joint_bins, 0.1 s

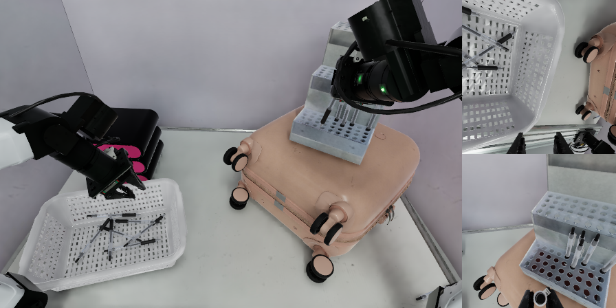R joints 52 89 119 -69 44 37, 308 -198 454, 88 3 -47, -3 -99 -11, 9. L joints -28 73 66 -59 17 -61, 232 226 216, 22 -45 -87, 44 -75 50, 23. Camera -176 8 685, 76 1 -65, 3 -100 2

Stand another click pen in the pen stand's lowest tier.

111 122 123 132 112 112 1 131 111 108 132 116 156 65
